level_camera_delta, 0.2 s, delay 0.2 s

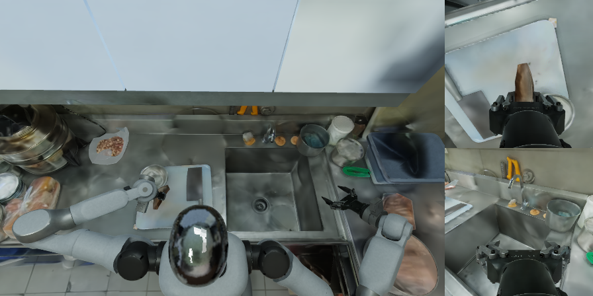R 528 1062 408, -43 57 70, 85 1 52, 102. L -297 1187 423, 0 97 25, -97 -7 25, 41. Camera 1279, 2 86 52, 100 -2 0

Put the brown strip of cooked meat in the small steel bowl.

L463454594535480495459
